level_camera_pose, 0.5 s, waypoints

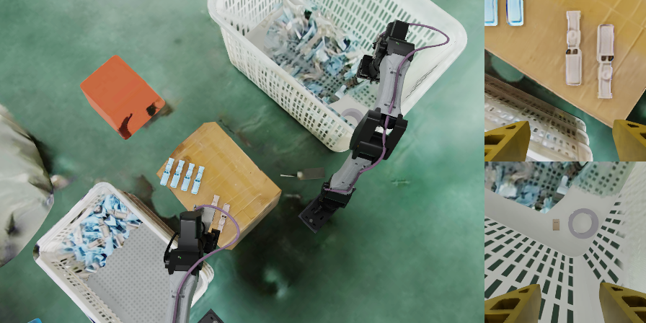R 415 1055 566, 6 97 23, 97 0 -26, 41. L -123 1119 80, 8 91 40, 97 3 -26, 60. Camera 1506, 0 97 26, 100 0 0
R604764392506597523597500474041 L469780270508591540597503474060

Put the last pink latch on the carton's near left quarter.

R604764392506597523597500474042 L468777265513592538594500467060
